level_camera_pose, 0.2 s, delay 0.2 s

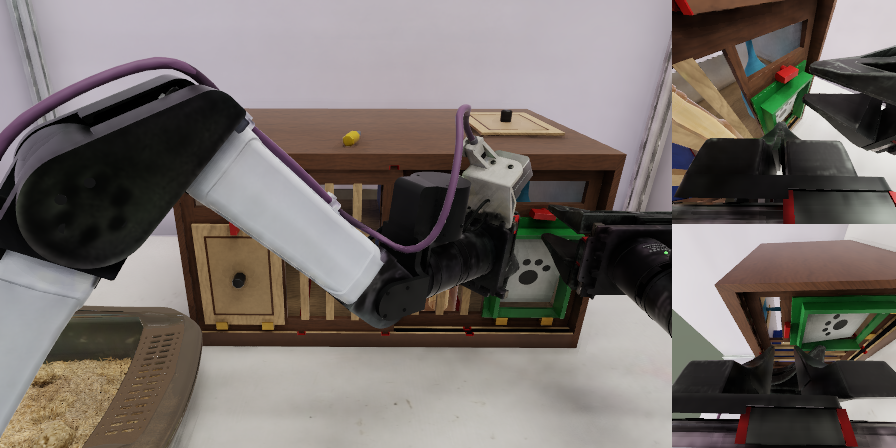R 265 218 492, 0 0 100, 0 100 0, 32. L 221 277 515, 77 9 63, 63 0 -78, 0. Camera 425, 0 40 92, 100 0 0
R566554373500500600500600500032 L555569379577509563563500422000

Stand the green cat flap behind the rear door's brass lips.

R566553378501499600500600501032 L555571380577509563564500423000
